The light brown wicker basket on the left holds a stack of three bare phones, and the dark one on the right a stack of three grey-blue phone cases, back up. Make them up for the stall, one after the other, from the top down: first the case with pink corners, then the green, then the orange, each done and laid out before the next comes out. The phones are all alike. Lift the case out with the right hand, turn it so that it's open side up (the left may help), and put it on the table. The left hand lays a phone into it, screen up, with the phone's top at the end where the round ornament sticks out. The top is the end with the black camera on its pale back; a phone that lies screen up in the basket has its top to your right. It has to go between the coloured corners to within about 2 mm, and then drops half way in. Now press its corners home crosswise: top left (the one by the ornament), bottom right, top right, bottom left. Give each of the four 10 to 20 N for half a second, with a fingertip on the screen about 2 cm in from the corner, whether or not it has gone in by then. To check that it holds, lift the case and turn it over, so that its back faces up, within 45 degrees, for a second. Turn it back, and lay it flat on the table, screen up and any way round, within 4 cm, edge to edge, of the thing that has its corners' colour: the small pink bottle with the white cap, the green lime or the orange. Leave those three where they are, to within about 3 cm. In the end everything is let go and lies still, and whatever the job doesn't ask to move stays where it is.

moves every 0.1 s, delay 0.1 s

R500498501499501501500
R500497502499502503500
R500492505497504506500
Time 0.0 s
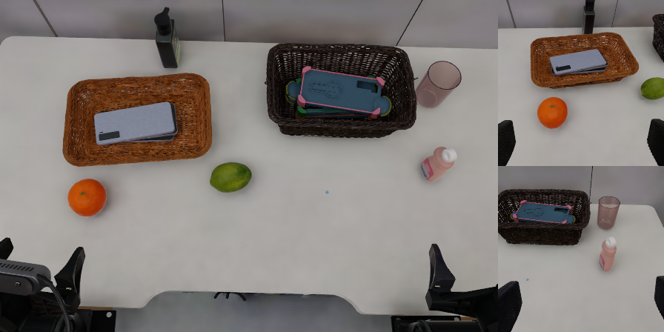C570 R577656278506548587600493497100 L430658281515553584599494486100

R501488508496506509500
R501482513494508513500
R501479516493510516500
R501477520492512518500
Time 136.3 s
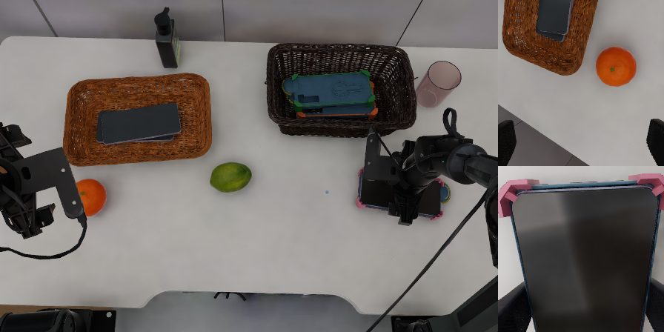C570 R576723316501600503517497598079 L419668311496591542531541414099

R501506488495500500490
R501503492497500500490
R501501495
R501501497
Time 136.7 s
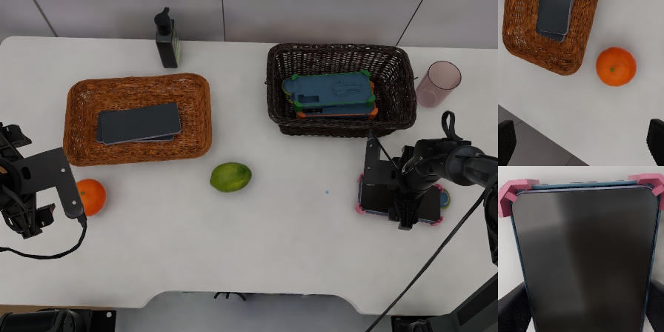C570 R576724314501600500518499598079 L419668311496591542531541414099

hold
hold
hold
R500500500500500500521
R500500500500500500521
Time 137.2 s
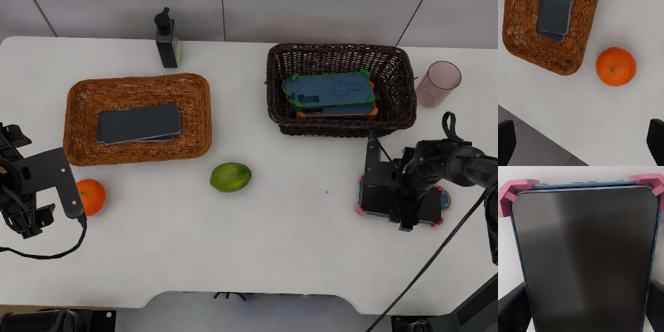C570 R576724314501600500517500598082 L419668311496591542531541414099

R500500500500500500517
hold
hold
hold
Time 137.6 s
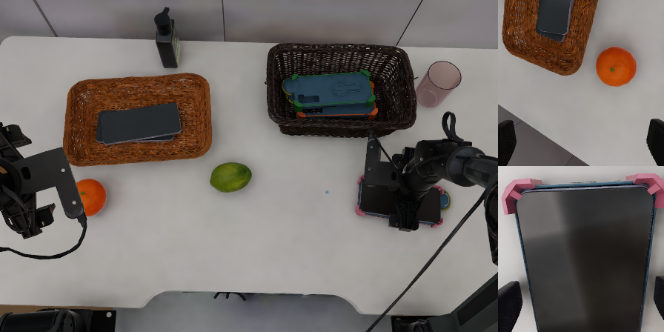C570 R576724314501600500517500598099 L419668311496591542531541414099

hold
R500494500
R500488500
R500472501
R500459503
R499445504
R499436504
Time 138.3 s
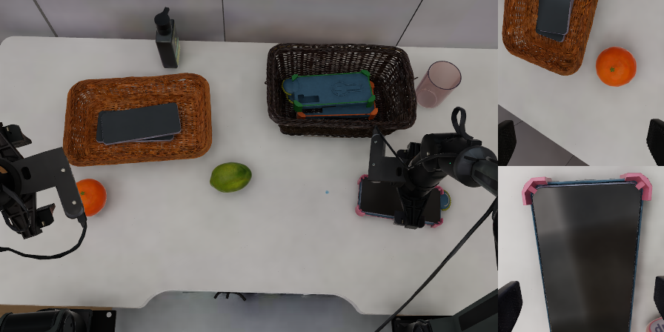C570 R577713314502600500517500598099 L419668311496591542531541414099

R497436507
R495440511501499500500
R491453521503497500500
R487464529504496501500
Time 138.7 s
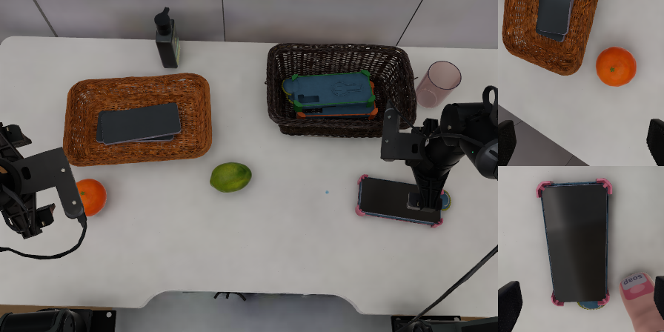C570 R577695318502600501517498599099 L419668311496591542531541414099

R488476528504496501500
R486485531504496501500
R484491535504495501500
R482492540505495501500
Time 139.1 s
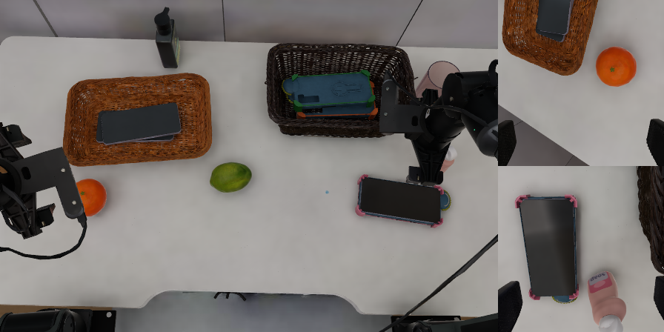C570 R574688329502600507513493599099 L419668311496591542531541414099

R486495528503496501500
R484495528503496501500
R481495531504495501500
R478493538505495501500
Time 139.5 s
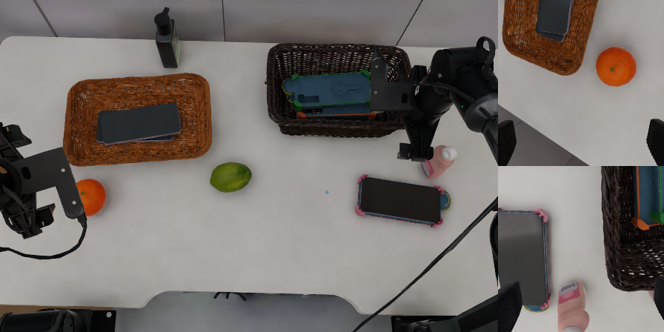C570 R570687340501599512509488599099 L419668311496591542531541414099

R483495527504496501500
R482496527504496501500
R479496530504495501500
R475495537506494501500
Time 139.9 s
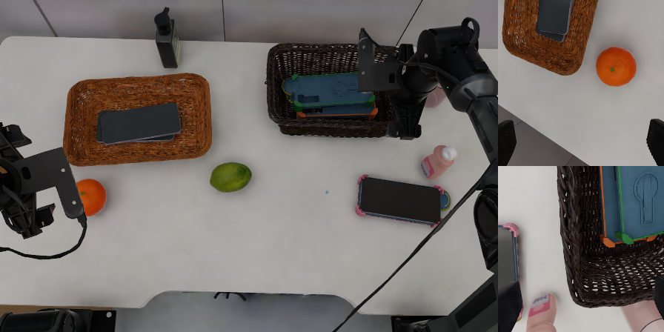C570 R566686350500598517505483598099 L419668311496591542531541414099

R480496526504496501500
R479499525504496501500
R479501525503496501500
R477502527504495501500
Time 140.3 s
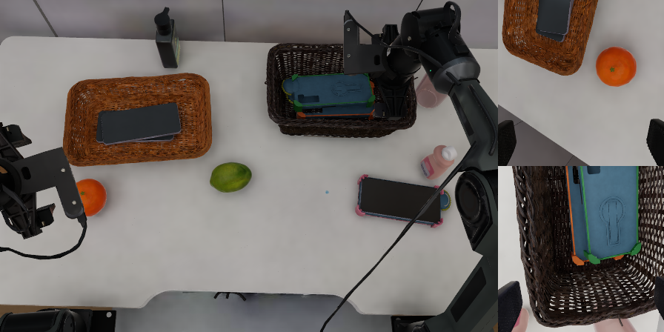C570 R560685360498598522501478598099 L419668311496591542531541414099

R481501520503496500500
R484504515501497500500
R487506512
R488508510500498500500
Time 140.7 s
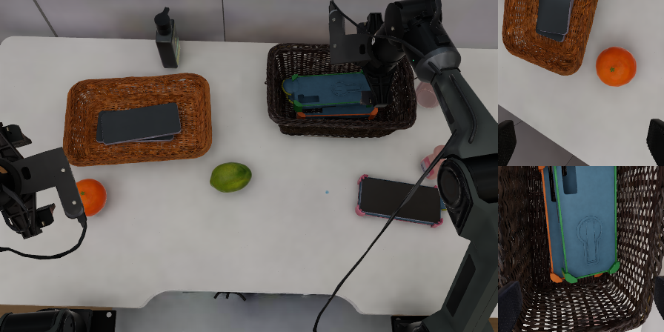C570 R556687366497597524497476597099 L419668311496591542531541414099

R489507508
R490505507
R492502505
R494502503
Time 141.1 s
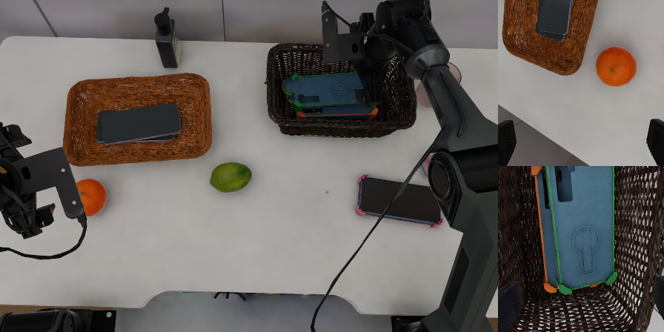C570 R554690368497597523496477597099 L419668311496591542531541414099

R494504502500499500500
R494506502
R495507502
R495504502
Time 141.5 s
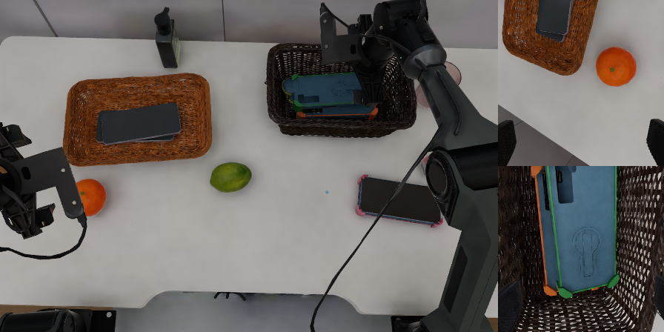C570 R554692368497598522496478598099 L419668311496591542531541414099

R495502502
R495501502
R495501502
R495501502
R495501502
R496501502
